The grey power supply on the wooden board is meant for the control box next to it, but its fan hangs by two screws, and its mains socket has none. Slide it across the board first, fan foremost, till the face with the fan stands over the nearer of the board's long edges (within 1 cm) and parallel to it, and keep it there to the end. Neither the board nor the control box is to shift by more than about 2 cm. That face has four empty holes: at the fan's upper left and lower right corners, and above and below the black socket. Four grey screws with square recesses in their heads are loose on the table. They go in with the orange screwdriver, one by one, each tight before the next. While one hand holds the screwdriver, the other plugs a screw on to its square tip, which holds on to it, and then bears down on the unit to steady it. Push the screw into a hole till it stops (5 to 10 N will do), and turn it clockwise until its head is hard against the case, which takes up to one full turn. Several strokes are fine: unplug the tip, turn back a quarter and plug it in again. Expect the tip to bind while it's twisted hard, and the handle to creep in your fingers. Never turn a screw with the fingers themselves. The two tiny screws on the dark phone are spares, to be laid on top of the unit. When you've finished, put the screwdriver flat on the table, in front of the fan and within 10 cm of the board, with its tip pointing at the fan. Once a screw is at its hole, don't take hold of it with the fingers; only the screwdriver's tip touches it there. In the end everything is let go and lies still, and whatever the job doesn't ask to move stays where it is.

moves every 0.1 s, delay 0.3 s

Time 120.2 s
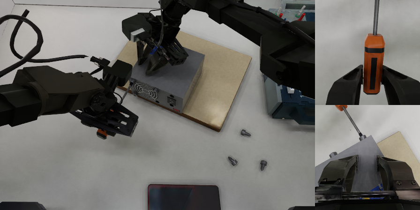C563 R488642347458588477554503416030 L467641309493599512591512460024

R499513490497498497500 L497499505512502522490
R499513490497498497500 L498498505512502522490
R499513490498498497500 L498498505511502523490
R499513490498498497500 L498498505508502515490
R498513491498498498500 L498498504504502508490
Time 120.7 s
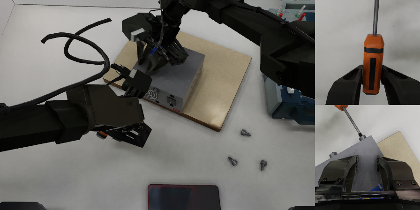C563 R488642347458588477554503416030 L467642309463589527581546464024

R498513490498498497500 L499498504502502503490
R498513490498498497500 L499498504502501502490
R498513490498498497500 L499498504502501502490
R498513490498498498500 L499498504
R499513490497498497500 L499498504
